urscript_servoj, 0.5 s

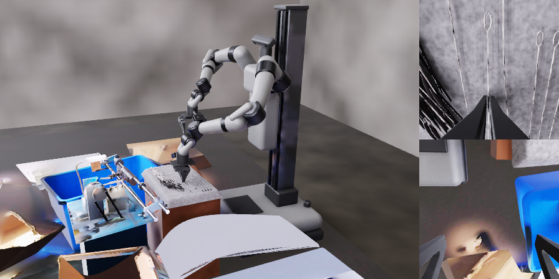R joints -53 73 -74 -142 -7 57 -57, 309 -170 139, 2 1 -100, 100 3 2, 89. L joints -43 35 -65 -94 -16 49 -61, 449 138 16, 1 -1 -100, -100 -6 -1, 4. Camera 888 1776 830, -31 -89 -34, -94 33 0
servoj([-0.9254, 1.2711, -1.2896, -2.4720, -0.1284, 0.9978, -0.9970]) # right
rq_move(2) # right
servoj([-0.7565, 0.6131, -1.1302, -1.6387, -0.2841, 0.8485, -1.0622]) # left
rq_move(244) # left

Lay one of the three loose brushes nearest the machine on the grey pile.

servoj([-0.8067, 0.6440, -1.1369, -1.6900, -0.2619, 0.8838, -1.0997]) # left
rq_move(255) # left
